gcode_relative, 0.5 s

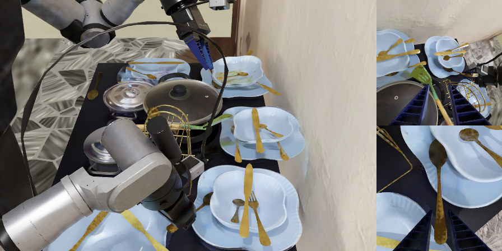R 406 -120 35, 27 30 -91, 74 -68 0, 30. L 475 166 268, 44 -58 -68, -37 -81 45, 37. Camera 416 -605 692, 1 78 -62, 100 -1 0

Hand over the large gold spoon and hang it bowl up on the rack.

T1 G91 G1 X-0.3 Y-0.2 Z0.0 A0.0 B0.1 C-0.1 S0.0
T2 G91 G1 X0.0 Y0.0 Z0.0 A0.0 B0.0 C0.0 S35.8
